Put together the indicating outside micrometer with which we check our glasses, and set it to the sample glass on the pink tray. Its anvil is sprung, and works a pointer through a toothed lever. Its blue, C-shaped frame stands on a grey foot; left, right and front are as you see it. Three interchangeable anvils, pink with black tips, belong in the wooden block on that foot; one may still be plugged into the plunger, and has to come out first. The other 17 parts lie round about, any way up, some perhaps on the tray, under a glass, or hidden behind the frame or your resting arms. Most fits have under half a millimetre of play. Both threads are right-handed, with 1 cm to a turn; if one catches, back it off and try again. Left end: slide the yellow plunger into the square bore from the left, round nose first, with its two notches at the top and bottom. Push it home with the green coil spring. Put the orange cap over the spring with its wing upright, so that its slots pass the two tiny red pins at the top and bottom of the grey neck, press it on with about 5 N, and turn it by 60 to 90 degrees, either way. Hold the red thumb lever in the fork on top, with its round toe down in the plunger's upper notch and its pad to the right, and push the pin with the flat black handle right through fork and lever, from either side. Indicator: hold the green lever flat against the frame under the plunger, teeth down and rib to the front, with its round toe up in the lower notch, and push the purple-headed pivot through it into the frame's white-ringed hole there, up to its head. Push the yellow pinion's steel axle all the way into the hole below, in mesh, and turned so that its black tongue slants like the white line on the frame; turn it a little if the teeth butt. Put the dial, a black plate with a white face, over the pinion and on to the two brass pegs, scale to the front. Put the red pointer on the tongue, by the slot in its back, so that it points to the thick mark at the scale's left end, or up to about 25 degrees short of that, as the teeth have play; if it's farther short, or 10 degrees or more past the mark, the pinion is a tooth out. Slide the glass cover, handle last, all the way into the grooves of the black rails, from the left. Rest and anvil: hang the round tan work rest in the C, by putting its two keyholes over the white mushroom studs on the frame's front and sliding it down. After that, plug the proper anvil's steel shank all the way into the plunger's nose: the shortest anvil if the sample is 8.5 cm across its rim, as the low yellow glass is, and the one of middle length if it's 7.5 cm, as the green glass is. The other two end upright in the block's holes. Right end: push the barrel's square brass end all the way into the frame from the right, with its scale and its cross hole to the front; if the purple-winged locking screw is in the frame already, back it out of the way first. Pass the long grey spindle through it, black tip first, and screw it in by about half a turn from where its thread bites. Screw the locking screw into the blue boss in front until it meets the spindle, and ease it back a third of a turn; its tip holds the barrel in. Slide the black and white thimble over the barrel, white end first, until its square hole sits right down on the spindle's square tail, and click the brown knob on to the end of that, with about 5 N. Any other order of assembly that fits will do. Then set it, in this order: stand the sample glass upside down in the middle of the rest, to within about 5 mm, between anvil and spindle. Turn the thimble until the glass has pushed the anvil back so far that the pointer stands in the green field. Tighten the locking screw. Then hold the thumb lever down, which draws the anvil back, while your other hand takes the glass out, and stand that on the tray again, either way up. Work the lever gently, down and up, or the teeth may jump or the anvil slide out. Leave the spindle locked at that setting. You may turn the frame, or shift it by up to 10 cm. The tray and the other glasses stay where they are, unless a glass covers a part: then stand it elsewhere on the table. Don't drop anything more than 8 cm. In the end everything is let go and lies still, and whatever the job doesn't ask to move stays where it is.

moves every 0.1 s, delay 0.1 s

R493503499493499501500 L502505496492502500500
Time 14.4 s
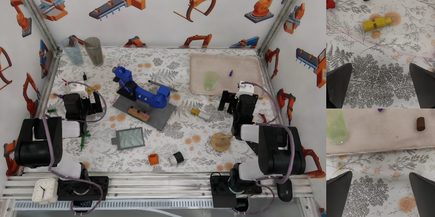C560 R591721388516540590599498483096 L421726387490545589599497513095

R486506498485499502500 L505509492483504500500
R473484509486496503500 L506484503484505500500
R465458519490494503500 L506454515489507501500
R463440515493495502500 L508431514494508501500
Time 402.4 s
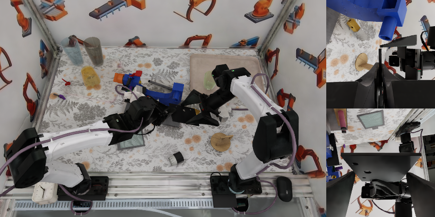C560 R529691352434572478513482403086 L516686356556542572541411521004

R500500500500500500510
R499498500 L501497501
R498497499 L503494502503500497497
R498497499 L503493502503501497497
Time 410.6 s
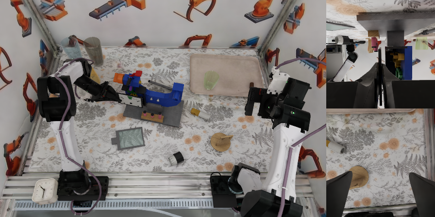C560 R599683356507572569600500490095 L459718384569571486521499598004

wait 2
L501497499498499500497
L502495498497498499497
L502495498
L502494499498499500497
L502495499
L502494499
L502494500
L502494501497498500497
L503495503498499500497
L503497506
L503499505
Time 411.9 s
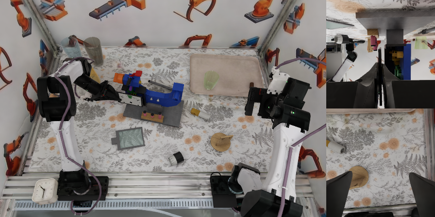C560 R599683356507572569600500490095 L459716385569571486520499598004

L502501503
L502501500
L502500499
L502500500
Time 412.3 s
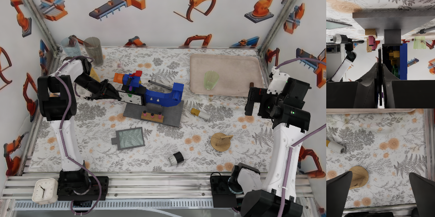C560 R599683356507572569600500490095 L459716386569571486520499598004

L502500500
hold
hold
hold
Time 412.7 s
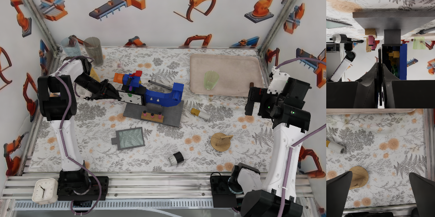C560 R599683356507572569600500490095 L459716386569571486519501598004

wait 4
L502499500502500499497
L503499501503500498497
L503499499
L503499498502500498497
L503499498
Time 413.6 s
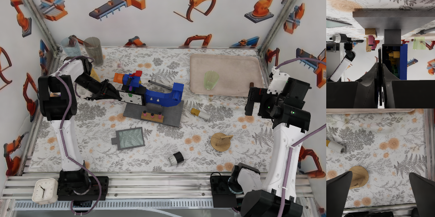C560 R599683356507572569600500490095 L460716386570570485520501598004

L503499499
L502499499
L502499499
L501499499
hold
L501497503504500500497
L500496503504500500497
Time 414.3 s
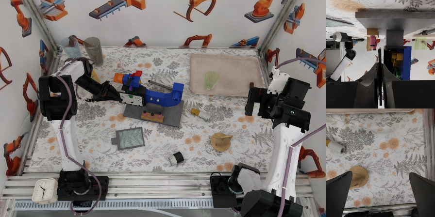C560 R599683356507572569600500490095 L460717385570569484519503598004

L500496503503500500497
L500495501
L500495501
L500495500
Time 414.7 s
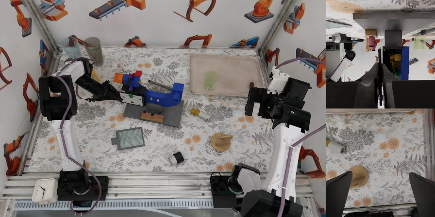C560 R599683356507572569600500490095 L460717385571569485519501598004

L500497500
hold
hold
hold
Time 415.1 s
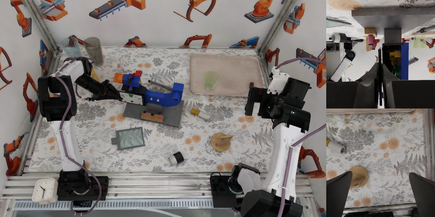C560 R599683356507572569600500490095 L460716385570570486520499598004

hold
L500500500
hold
L500500502
L501500503
L501500505
L501500508
L501500508
L500501507
L500503504
L500503504
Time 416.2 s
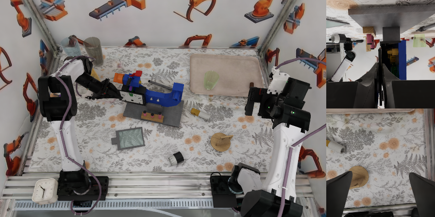C560 R599683356507572569600500490095 L460715386570570487520498598004

L500503504
L500503504
L500503504
L500504504
L500504505
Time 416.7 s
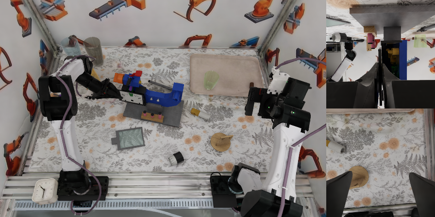C560 R599683356507572569600500490095 L460715386570570485521500598004

L500504505
L500503505
L500504506
L500503505
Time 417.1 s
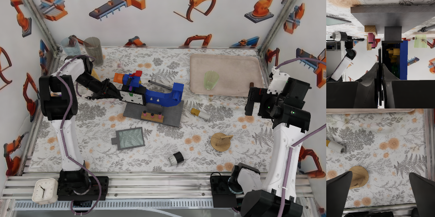C560 R599683356507572569600500490095 L461715386570569484521501598004

L500504506502499500497
L499505506
L499506505
L498507504
L498506504
L498506504
L498506504
L498506503
L498506504
L498506503
L498506503
L498506503
L499506502
L499506502
L499506502
L498506503
L498506503
L498506502
L498506501
L498506499
L497505498
L497504498
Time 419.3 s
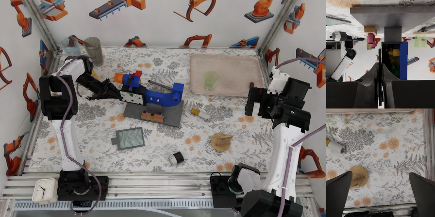C560 R599683356507572569600500490095 L461716386571569485521500598004

L498502497
L498501496
L498501496
L498501496
L498501496
L498501496
L498501497
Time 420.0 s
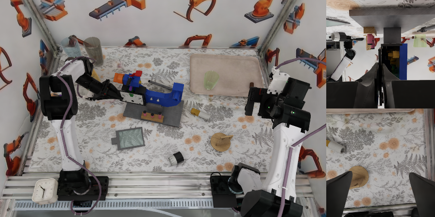C560 R599683356507572569600500490095 L461717386572568485520500598004

L498497498
L498496498
L498496498
L498495498
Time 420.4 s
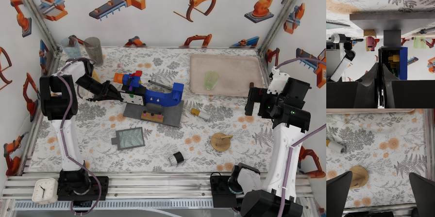C560 R599683356507572569600500490095 L461718386571569486520500598004

L498495498
L499495498
L499495498
L500496498
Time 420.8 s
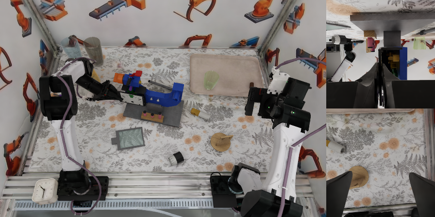C560 R599683356507572569600500490095 L460718386570570486520499598004

L500496498
L500497498
L500497498
L500496497
L500495497
L500494497
L500494498
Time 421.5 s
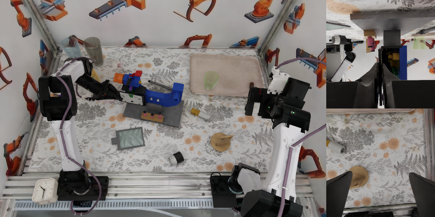C560 R599683356507572569600500490095 L460717386570570487520498598004

L501496498
L501496498
L501496498
L501497498
L501496498
L501496498
L501497498
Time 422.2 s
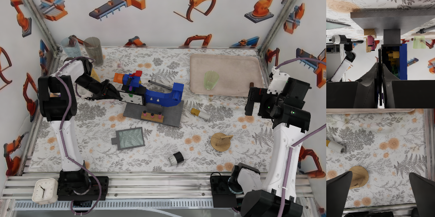C560 R599683356507572569600500490095 L460716386570570487520499598004

L501498498
L501499498
hold
hold
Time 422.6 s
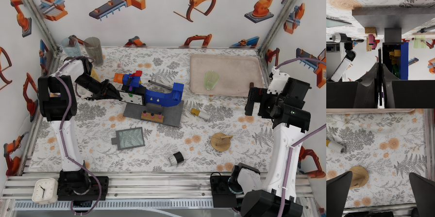C560 R599683356507572569600500490095 L460716386570570486520500598004

L501502501
L502503501
L501503501
L501503501
L501503501
L501503501
L501503501
L501503501
L501503501
L501503501
L501503501
L501503501
L501503501
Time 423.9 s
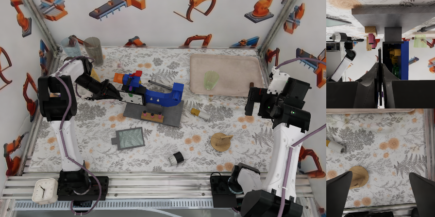C560 R599683356507572569600500490095 L460715386570570486520500598004

L500503501
L500504501
L500504501
L500504502
L499505501
L499506501
L499506500
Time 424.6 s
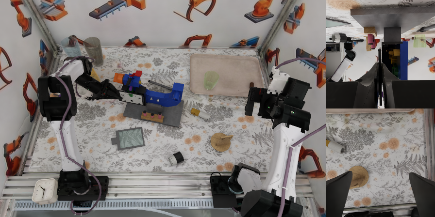C560 R599683356507572569600500490095 L460716386570570487520499598004

L500506500
L500505499
L500505499
L500505499
L500505499
L500505499
L500504499
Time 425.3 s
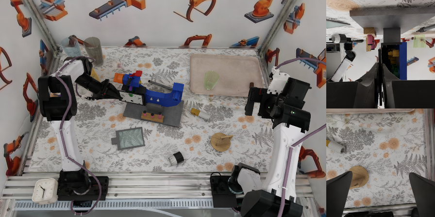C560 R599683356507572569600500490095 L460716386570570487520499598004

L500502499
L500502499
L500502499
L500502499
L500502499
hold
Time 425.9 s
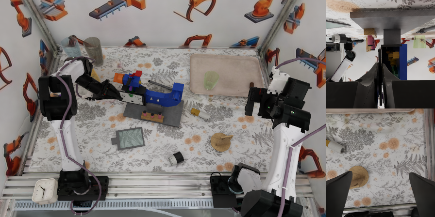C560 R599683356507572569600500490095 L460717386570570486520499598004

hold
L500498499
L500497499
L500497499
L500497499
L500497499
L500497499
L500497499
L500497499
L500498499
L500497499
L500498499
L500497499
L500497499
L500497499
L500498499
L499499500
L499501501501500500497
L500503501
L500505500
L500505500
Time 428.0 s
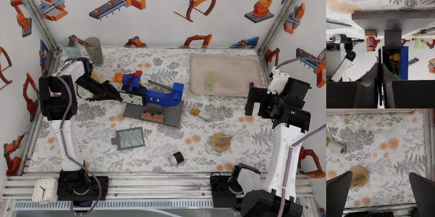C560 R599683356507572569600500490095 L460718385571569485520501598004

L500505501501500501497
L500502502
L500500502
L499499503
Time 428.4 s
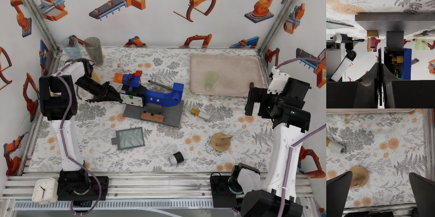C560 R599683356507572569600500490095 L460718384571569484520502598004

L499497503
L499494505
L499492506
L499492506
L499492506
L499492506
L499492506
L499493505
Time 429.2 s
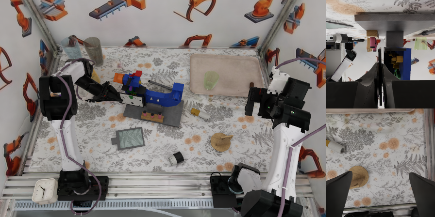C560 R599683356507572569600500490095 L460718385571569485520501598004

L499496502
L499497499
L499498499
L500498499
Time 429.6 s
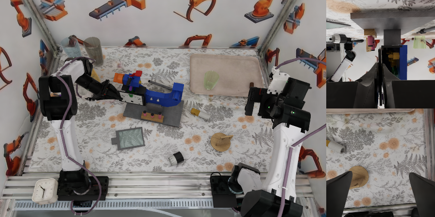C560 R599683356507572569600500490095 L460717386570570486520499598004

hold
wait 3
L499501499501500500497
L499501498
L498501495
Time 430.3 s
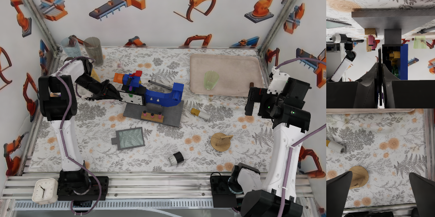C560 R599683356507572569600500490095 L460716386570570486520500598004

L498502492
L498504490
L498506490
L498507494498500499497
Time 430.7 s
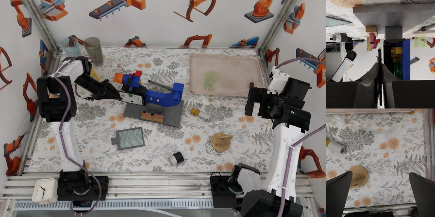C560 R599683356507572569600500490095 L460715385570570487520499598004

L498507497
L499507500
L499507501
L500507503
L500507505
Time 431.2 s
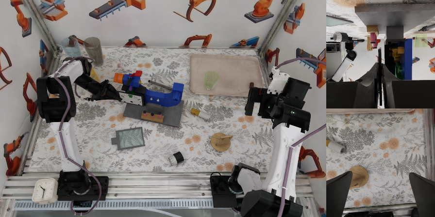C560 R599683356507572569600500490095 L460714384570570487520499598004

L500508506
L501510505497500499497
L502512505496501499497
L502515506496501499497
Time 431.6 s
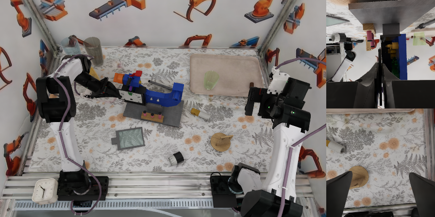C560 R599683356507572569600500490095 L460712386570571489520496598004

L502517505495501499497
L502518505496500498497
L501518506
L501518506
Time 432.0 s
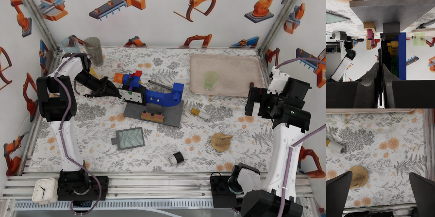C560 R599683356507572569600500490095 L459712386569571487520498598004

L501518506
L502518506
L502516506
L501511506
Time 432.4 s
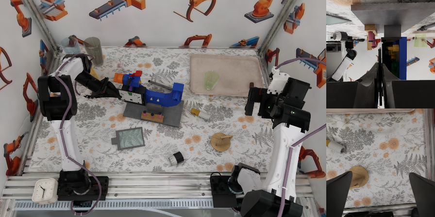C560 R599683356507572569600500490095 L459714386570570484521501598004

L501504507
L501500505
hold
hold
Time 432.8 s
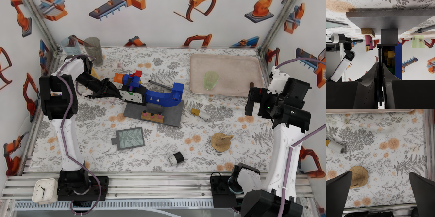C560 R599683356507572569600500490095 L460716388570570486520499598004

L500500497
L500501497
L500500497
L500500497
L500500497
L501500497
L501500497
L500500497
L502500497
L503500497
L503500497
L503500497
L503501497
L503501497
L503500497
L502500498
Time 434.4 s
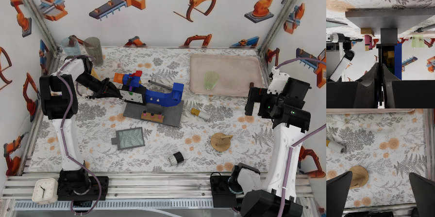C560 R599683356507572569600500490095 L460716388571569486520499598004

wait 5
L500500501
L500500502
L500500504
L501500505
L501500507
L501500508
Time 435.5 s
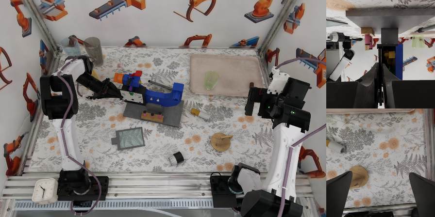C560 R599683356507572569600500490095 L461716388571569486519500598004

L502500510
L502500512
L502501513
L501502510
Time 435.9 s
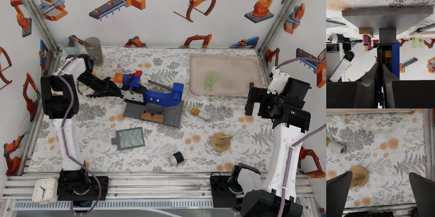C560 R599683356507572569600500490095 L461716390570570486520499598004

L501502507
L501502505
L501502504
L501502504
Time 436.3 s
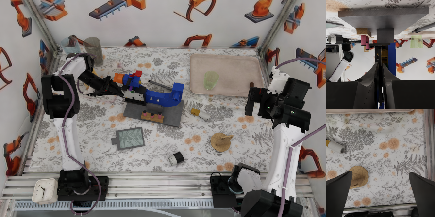C560 R599683356507572569600500490095 L461716391570570487520499598004

L500502503
L500502503
L500502503
L500502503
